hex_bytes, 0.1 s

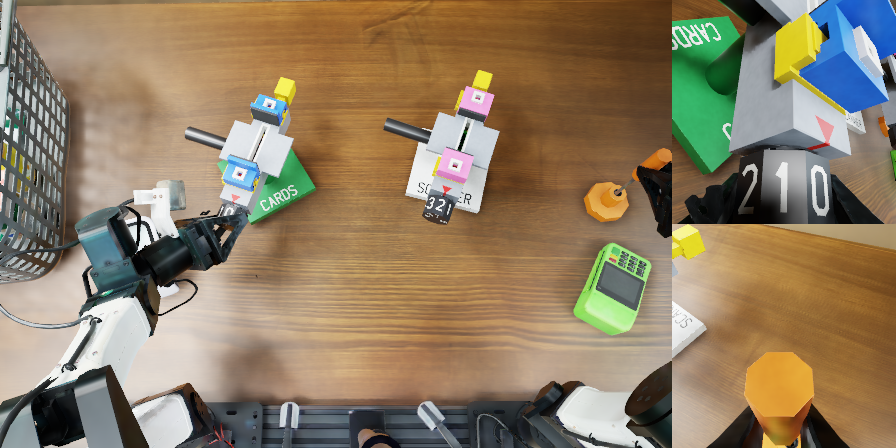R 437 746 314, -32 53 79, 93 1 37, 20. L -168 807 264, 66 40 63, 65 -73 -23, 40. Camera 906, -1 95 30, 100 1 0

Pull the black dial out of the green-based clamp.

7E080E8107EB7FF815F56800800800800800800C39
